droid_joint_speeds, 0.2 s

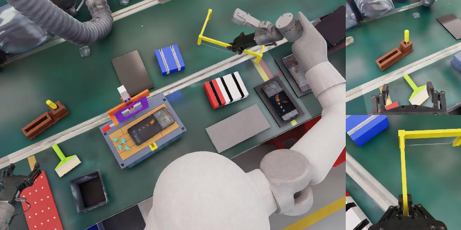R joints 47 69 -51 -65 37 23 58, 518 -419 82, 44 45 -78, 71 -70 0, 7. L joints 25 44 -55 -119 -20 57 -66, 355 422 215, 75 -31 -58, -37 -93 0, 70. Camera 90 43 1037, 26 -12 -96, -42 -91 0

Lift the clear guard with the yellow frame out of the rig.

[-0.03, -0.04, -0.01, 0.04, 0.00, -0.05, -0.03, 1.00, 0.00, 0.00, 0.00, 0.00, 0.00, 0.00, 0.00, 0.00]
